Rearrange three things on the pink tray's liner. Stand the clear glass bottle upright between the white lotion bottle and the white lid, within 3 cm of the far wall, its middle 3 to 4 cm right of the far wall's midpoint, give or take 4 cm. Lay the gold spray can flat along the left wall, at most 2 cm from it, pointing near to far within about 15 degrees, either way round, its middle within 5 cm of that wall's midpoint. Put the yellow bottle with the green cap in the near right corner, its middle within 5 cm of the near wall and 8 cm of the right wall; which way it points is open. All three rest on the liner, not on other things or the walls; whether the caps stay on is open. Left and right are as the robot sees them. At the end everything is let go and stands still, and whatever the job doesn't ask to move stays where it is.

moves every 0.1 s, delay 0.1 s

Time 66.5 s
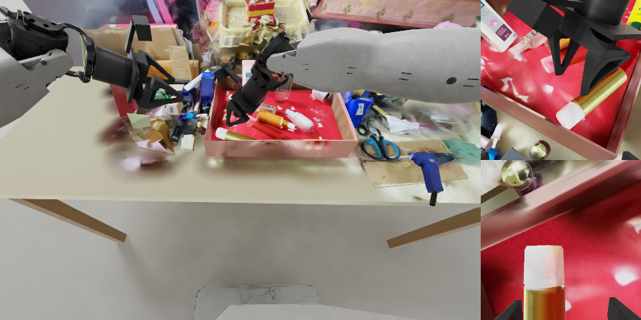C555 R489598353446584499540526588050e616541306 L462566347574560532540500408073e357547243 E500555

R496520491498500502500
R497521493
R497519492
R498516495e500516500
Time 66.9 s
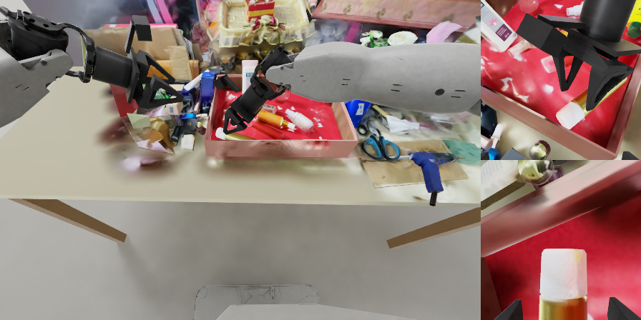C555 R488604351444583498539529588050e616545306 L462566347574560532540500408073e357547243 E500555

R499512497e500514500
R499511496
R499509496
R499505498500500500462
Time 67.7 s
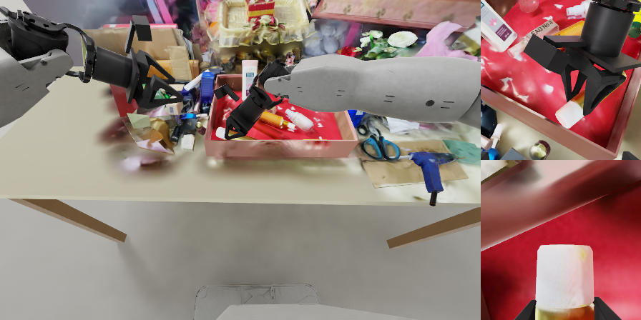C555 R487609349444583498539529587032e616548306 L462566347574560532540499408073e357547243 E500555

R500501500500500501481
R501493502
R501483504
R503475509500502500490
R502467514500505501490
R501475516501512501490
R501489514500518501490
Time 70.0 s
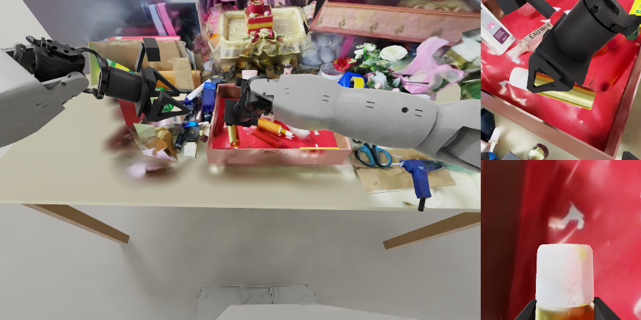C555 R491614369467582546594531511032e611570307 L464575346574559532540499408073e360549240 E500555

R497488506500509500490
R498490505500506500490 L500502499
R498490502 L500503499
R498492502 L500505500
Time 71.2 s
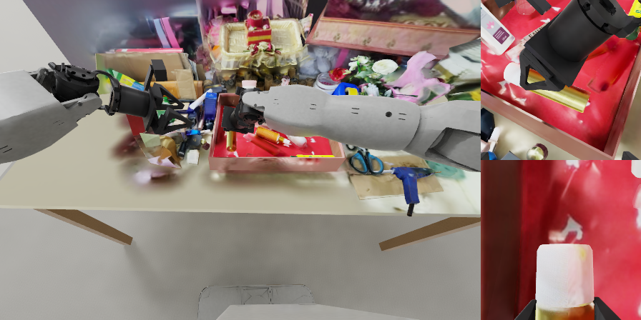C556 R491623369472582550595531501032e607572305 L464586345574559531539499408073e359553240 E500555

hold
R493504505
R486509510
R481513511
R480514507e480521500
R487514503e487523497
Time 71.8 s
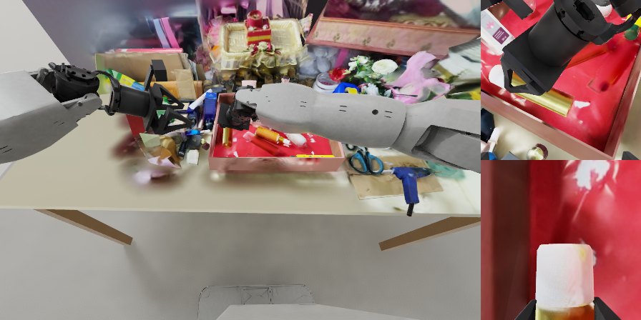C556 R486624375473581551595531501032e602574306 L464586345574559531539499408073e359553240 E500555

R493517498
R499515496
R501508499
R501502500500500500514
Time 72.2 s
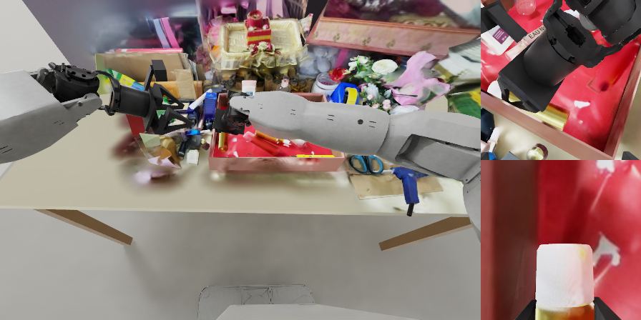C556 R484629374473582550595531501032e599580305 L464586345574559531539499408073e359553240 E500555

R500501500500500500508e500505498
R500502500500500500506e500505498
R500503498
R501506497
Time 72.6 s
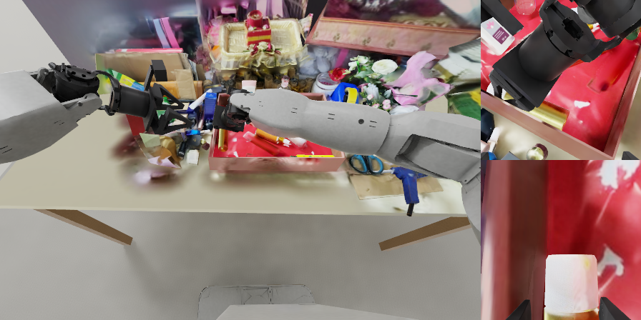C556 R483627375472581551595532501040e599580305 L464586345574559531539499408073e359553240 E500555

R501503498
R504490494
R507480488
R514464485503495500511
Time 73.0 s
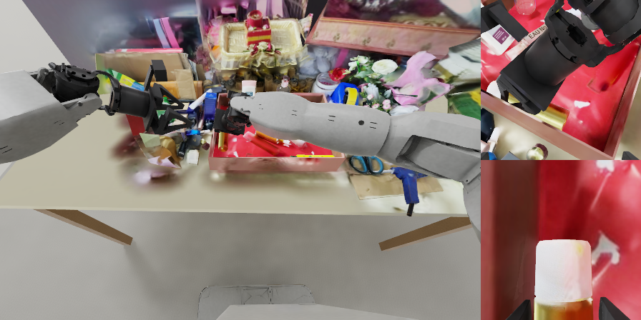C556 R485629370472583548595531501039e602577305 L464586345574559531539499408073e359553240 E500555

R519450488507492500511
R526447487509489499523
R529450484509487498517
R525458486508489499518e535483486
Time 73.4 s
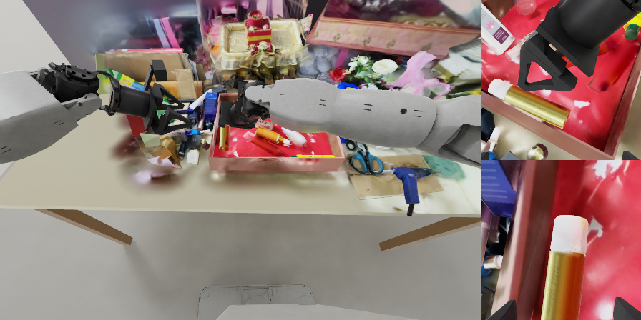C556 R492610364465578551594529518064e613568303 L464586345574559531539499408073e359553240 E500555

R520465490506492499511e528487488
R511482495503496500506
R504496498
R499499498
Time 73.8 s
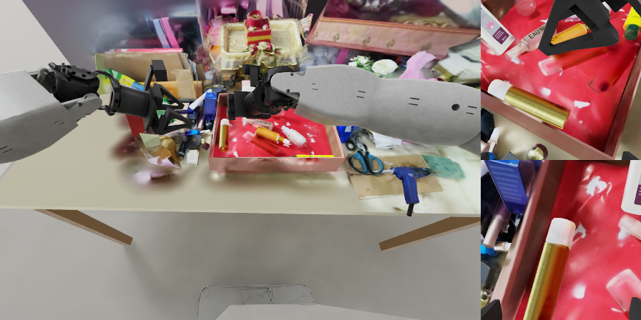C556 R498601363462575554593527526074e622563300 L465586345575559531539499408073e359553240 E500555

R498500498
R498499499
hold
hold
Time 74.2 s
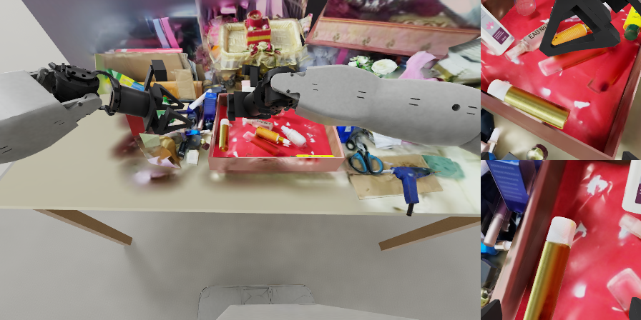C556 R498601362462575554592527526074e622563300 L464586345574559531539499408073e359553240 E500555

hold
hold
hold
hold
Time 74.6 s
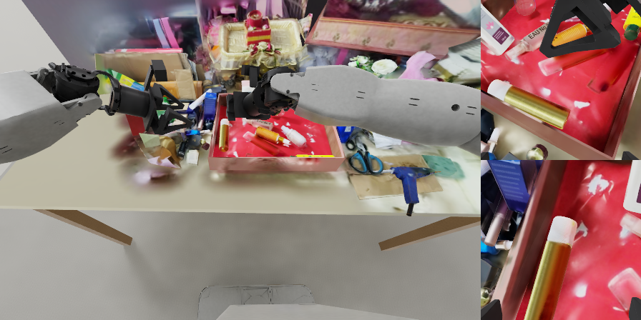C556 R498601362462575554592528526074e622564300 L464586345574559531539499408073e359553240 E500555

hold
hold
hold
hold
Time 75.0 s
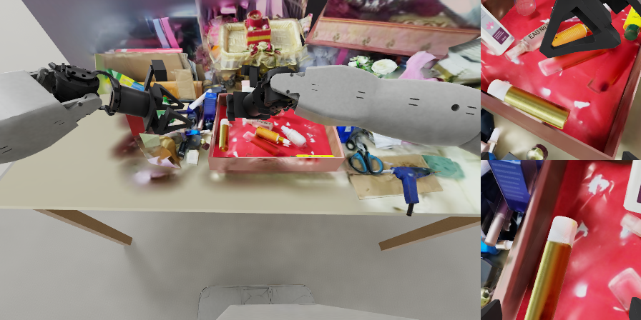C556 R497601362462575554592528527074e622564300 L464586345574559531539499408073e359553240 E500555

done
